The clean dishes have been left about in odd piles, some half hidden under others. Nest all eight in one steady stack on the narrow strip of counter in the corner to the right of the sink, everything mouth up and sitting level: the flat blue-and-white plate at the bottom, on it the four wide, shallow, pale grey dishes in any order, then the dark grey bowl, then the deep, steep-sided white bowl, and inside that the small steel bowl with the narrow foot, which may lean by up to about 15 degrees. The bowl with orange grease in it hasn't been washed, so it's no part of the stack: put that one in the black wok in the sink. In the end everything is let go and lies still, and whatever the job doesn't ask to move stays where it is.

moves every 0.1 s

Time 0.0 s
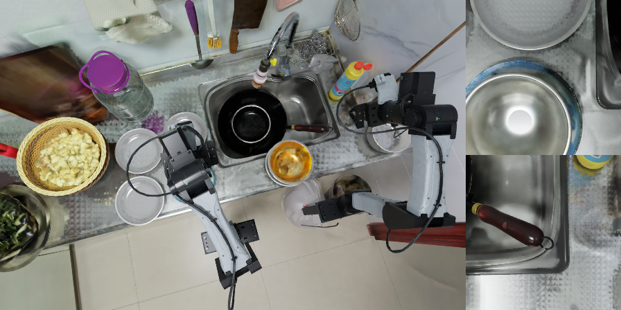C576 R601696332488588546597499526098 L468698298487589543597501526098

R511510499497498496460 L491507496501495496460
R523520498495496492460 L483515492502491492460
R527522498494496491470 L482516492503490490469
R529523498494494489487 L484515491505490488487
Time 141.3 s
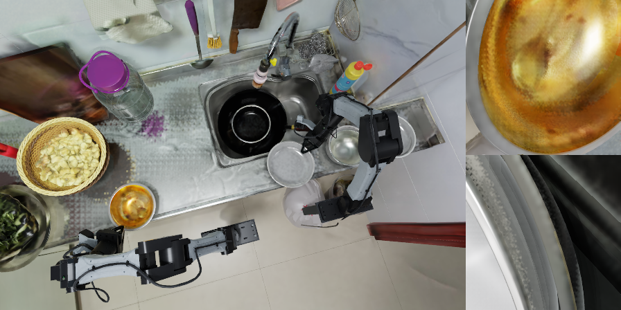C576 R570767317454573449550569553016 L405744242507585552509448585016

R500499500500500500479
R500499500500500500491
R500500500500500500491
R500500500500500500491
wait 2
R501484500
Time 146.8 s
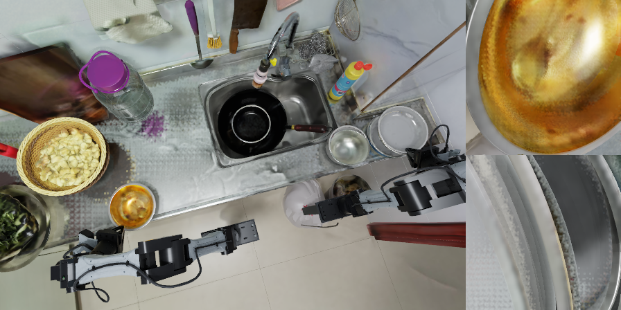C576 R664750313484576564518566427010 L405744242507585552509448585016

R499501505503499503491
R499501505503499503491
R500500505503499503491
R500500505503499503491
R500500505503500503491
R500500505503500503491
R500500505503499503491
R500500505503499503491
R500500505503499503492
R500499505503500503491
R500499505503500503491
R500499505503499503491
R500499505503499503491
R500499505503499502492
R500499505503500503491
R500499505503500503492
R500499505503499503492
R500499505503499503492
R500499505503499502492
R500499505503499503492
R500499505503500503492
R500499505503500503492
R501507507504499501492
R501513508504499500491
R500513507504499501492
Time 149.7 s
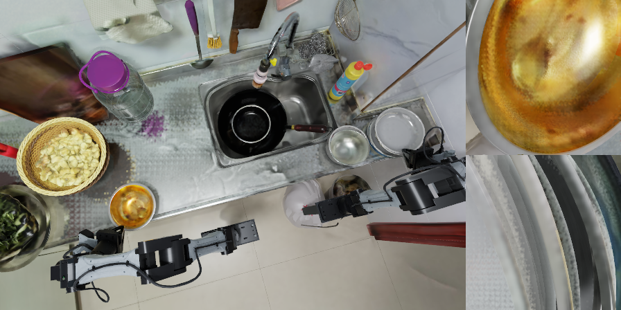C576 R665756314487575565521566428010 L405744242507585552509448585016

R498508504503499504492
R499508504503499503492
R499509504503500503492
R499509504503500503492
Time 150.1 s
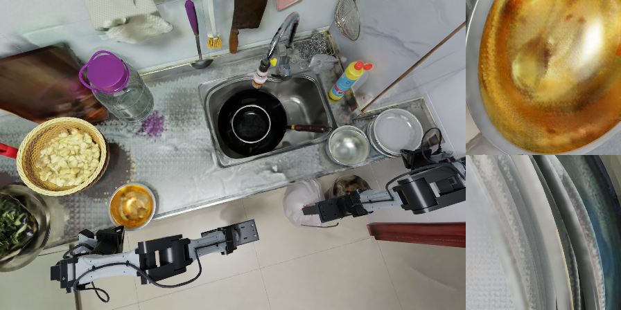C576 R665759314487575565520566427010 L405744242507585552509448585016

R498506504503499504492
R498504504503499504492
R499502504503499503492
R499501504503500503492
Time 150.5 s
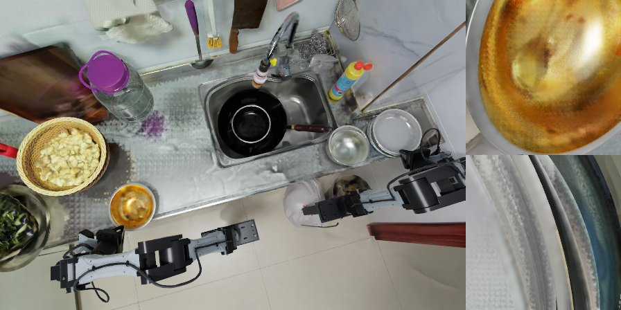C576 R664760314486575565520566428010 L405744242507585552509448585016

R499501504503500503492
R499501504503500503492
R499501504503499503492
R499501504503499503492
R500501504503499502492
R500500503
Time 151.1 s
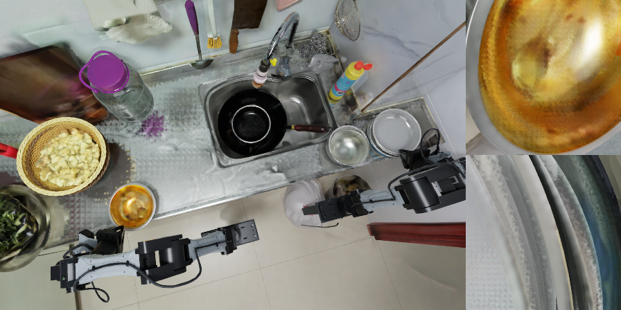C576 R664760315485574565519567428010 L405744242507585552509448585016

R500500503
R500500503
R500500503
R501500503
R501500503
R501500502
R501499502
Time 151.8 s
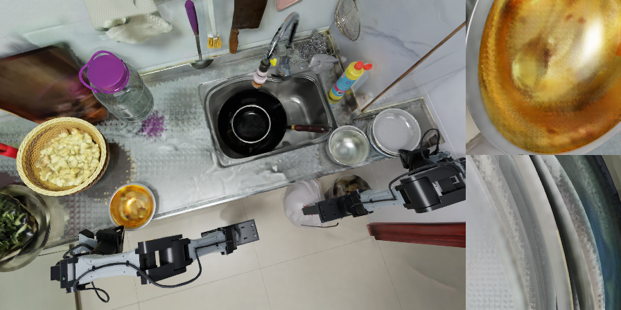C576 R664760315484574566518568429010 L405744242507585552509448585016

R501499502
R502499502
R502499502
R502499502
R502499502
R501499502
R502499502
R502499501
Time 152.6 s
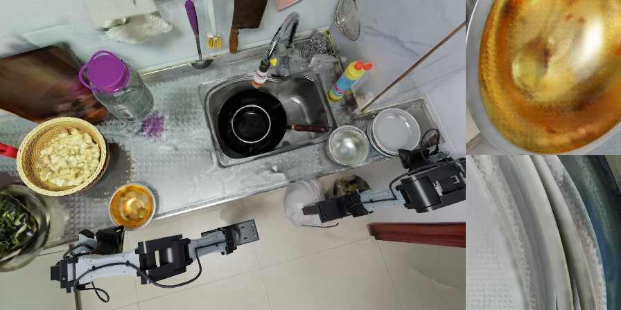C576 R664760315484573566518568429010 L405744242507585552509448585016

R502499501
R502499501501500499514 L499511499500500500540
R502499501501500499508 L499521498500500500540
R502499499500500499505 L500529497500500498527
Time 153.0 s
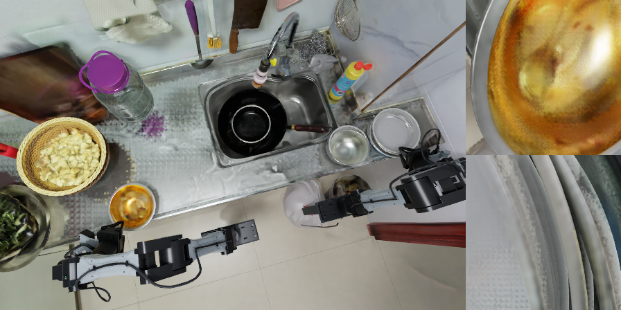C576 R664759316483571568518570431018 L404747242506585552509448585057

R503501495497501499500 L501532497500500497509
R505493487497500499500 L501533499
R507484479497500499500 L503535502500500496500
R512476475498500496500 L505533506500501495500
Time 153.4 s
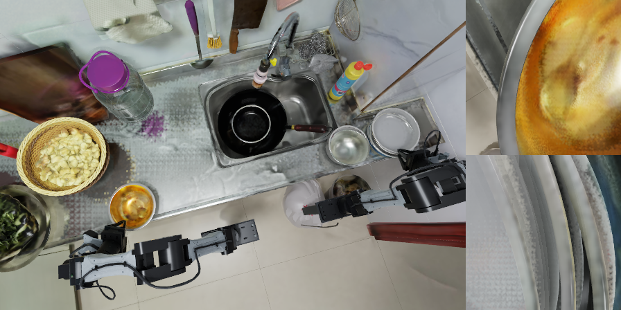C576 R662757313479571567513570430017 L403754242504586551510448585063

R518472474499500492500 L505529508500500495500
R505470487498497492500 L505526510500500495500
R491471501496495492500 L505525511500500495500
R487476506495495494500 L505522511501501495500
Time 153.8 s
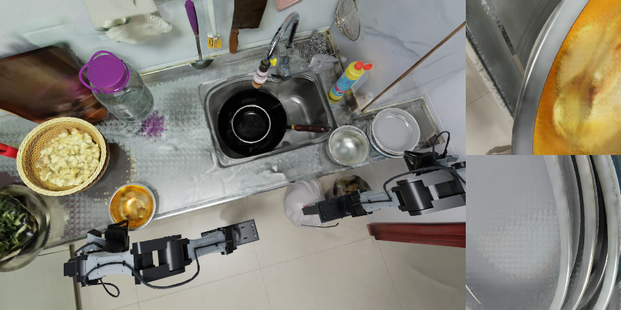C576 R661748311479571568517571431017 L403759242503586551510449585063

R482480513494496496500 L505520512501501495500
R479485516492497497500 L505520511501500495500
R474486519491497499500 L505521513501500495500
R482491511491500499500 L505518511501500494500
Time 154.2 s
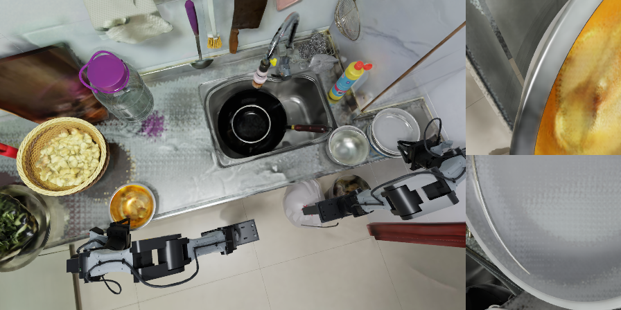C576 R652743318474572564524569432017 L404762244503586551510449585063

R482493510491501500500 L505515510501500494500
R479493512490500499500 L504513508501500495500
R474490516490499499500 L504512507501501495500
R472492515490498498500 L504512507501501495500
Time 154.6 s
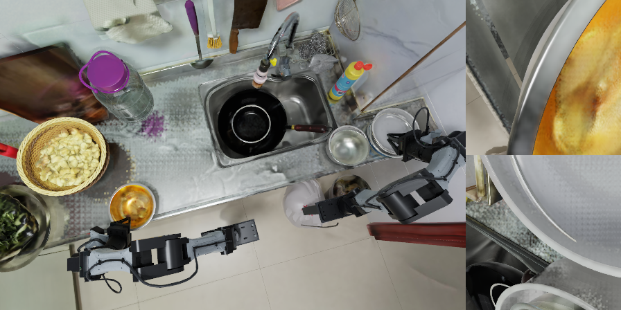C576 R641740325468575558526566430017 L404762244504586551509449585063

R472493514491498498500 L504512507501501496500
R472494513491497497500 L503512507501501496500
R471497511492497497500 L504511507501501496500
R471500510493496496500 L504511507501501496500
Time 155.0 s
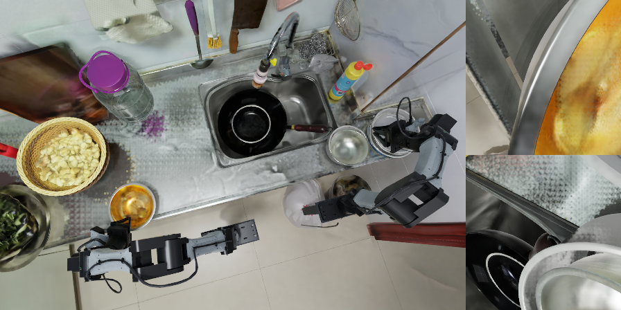C576 R628739330461577551532563429017 L404762244504586551509449585064

R470501509494495495500 L504511507501501496500
R482503504494498495500 L504511507501501496500
R481507501494498496500 L504511507501501496500
R477510501494496495500 L504510506501501496500
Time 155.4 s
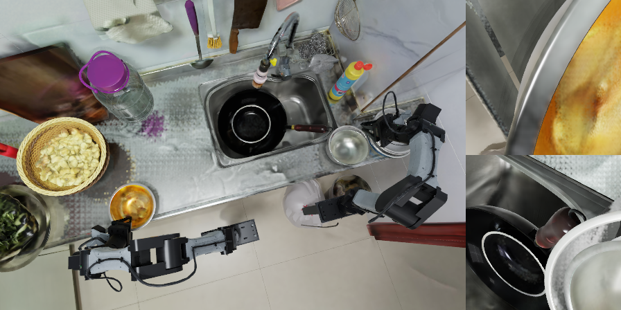C576 R617739334456578545538561431017 L404764245506586551509448585064

R468513500494493496500 L502507504
R479513497494496496500 L501503502
R479515496494497495500
R476517497495495495500
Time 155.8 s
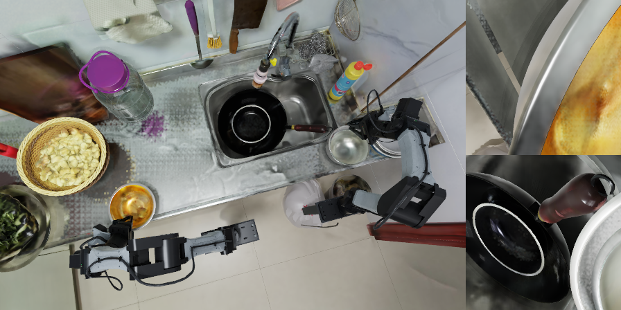C576 R606741335451578539545560434017 L405765246507585551509448585064

R468519497494493495500
R479516496494496495500
R479519497494496494500
R477523499494496494500
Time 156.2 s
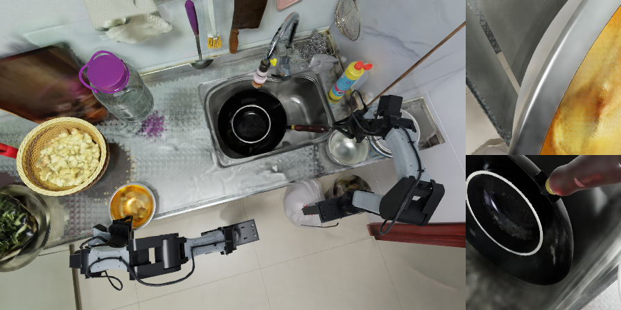C576 R594744336448579533552560440017 L405765246508585552508448585064

R470527499494494494500
R480524497494497494500
R481525498494498492500
R479526501495498491500
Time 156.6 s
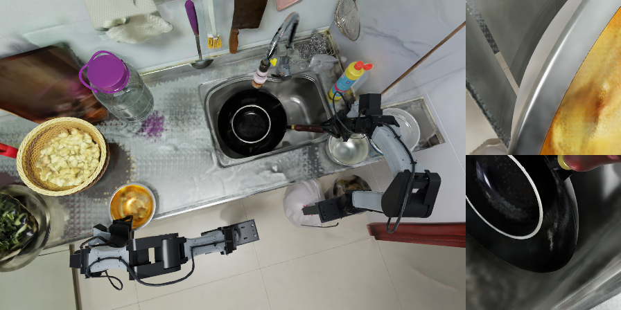C576 R583748337445579526559559444017 L405765246508585552508448585064

R474530501495497491500
R484526500495500491500
R485528501496501490500
R482529504498501489500
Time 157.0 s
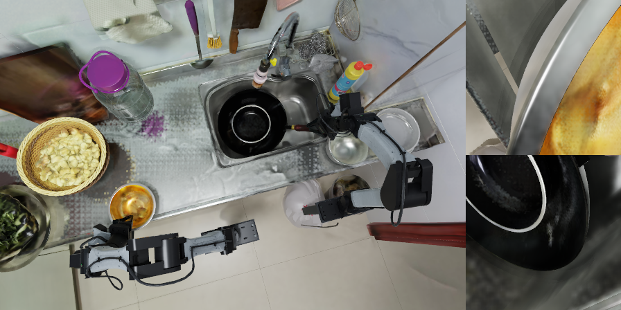C576 R572754338446581521564557449017 L405765246508585552508448585064

R477533504498500489500
R487529502497502489500
R489529505499503489500
R486530510502503488500
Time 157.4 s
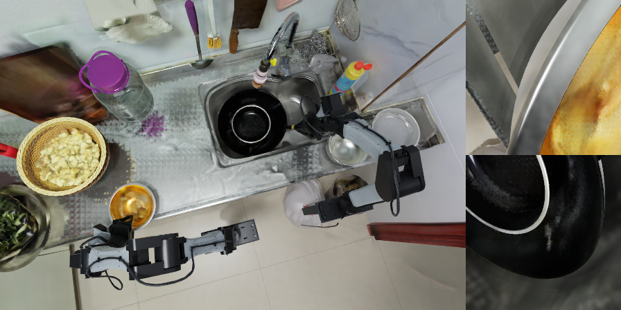C576 R562761339448583518569554452017 L405765246508585552508448585064

R480533511502503487500
R488527509501504488500
R489524514503505488500
R485523522507505488500
